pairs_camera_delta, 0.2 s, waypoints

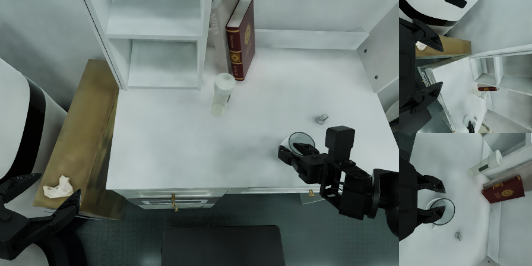R 274 42 702, -17 -34 92, 98 -13 13, 42. L -300 104 501, 23 -45 86, 94 33 -9, 92. Camera 719, 6 -40 -91

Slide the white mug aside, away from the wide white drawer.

R: position x=+1 y=-1 z=+0 rotation rx=+0.6 ry=-0.3 rz=+0.0 grip=-42
